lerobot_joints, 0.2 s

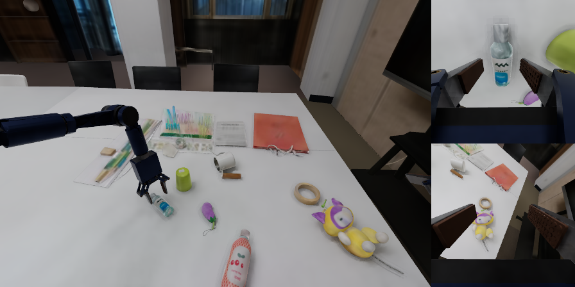R joints 63 -89 -160 86 99 -28, 333 -467 376, 78 -1 -63, 32 -86 41, 75. L joints 9 68 -42 67 -76 107, 526 206 57, -15 -14 -98, 70 -72 -1, 59. Torso joints 35. Base. Camera 19 2 688, 80 -2 -60, -3 -100 0
{"right_j1.pos": 62.8, "right_j2.pos": -89.1, "right_j3.pos": -160.4, "right_j4.pos": 85.6, "right_j5.pos": 99.0, "right_j6.pos": -27.9, "right_grip.pos": 100, "left_j1.pos": 8.8, "left_j2.pos": 68.0, "left_j3.pos": -42.4, "left_j4.pos": 66.6, "left_j5.pos": -75.7, "left_j6.pos": 107.2, "left_grip.pos": 78, "t1.pos": 35.4, "forward.pos": 0.0, "left.pos": 0.0, "turn_left.pos": 0.0}

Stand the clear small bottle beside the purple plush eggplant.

{"right_j1.pos": 62.8, "right_j2.pos": -89.1, "right_j3.pos": -160.4, "right_j4.pos": 85.6, "right_j5.pos": 99.0, "right_j6.pos": -27.9, "right_grip.pos": 100, "left_j1.pos": 9.4, "left_j2.pos": 68.4, "left_j3.pos": -42.2, "left_j4.pos": 66.8, "left_j5.pos": -75.2, "left_j6.pos": 107.2, "left_grip.pos": 79, "t1.pos": 35.4, "forward.pos": 0.0, "left.pos": 0.0, "turn_left.pos": 0.0}
